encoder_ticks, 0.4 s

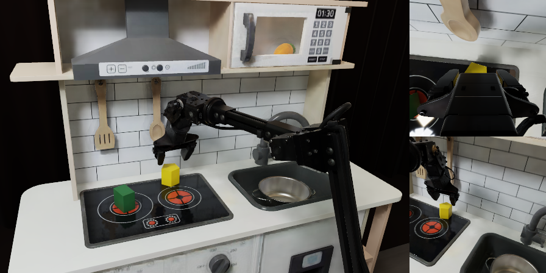R joints 16 20 -19 -7 62 14, 442 108 73, 46 2 -89, 6 -100 1, 49. Camera -199 332 394, 84 -39 -37, -41 -91 4
2229,2278,1830,1969,2751,2211,49

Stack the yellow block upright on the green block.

2225,2300,1880,1975,2685,2206,50
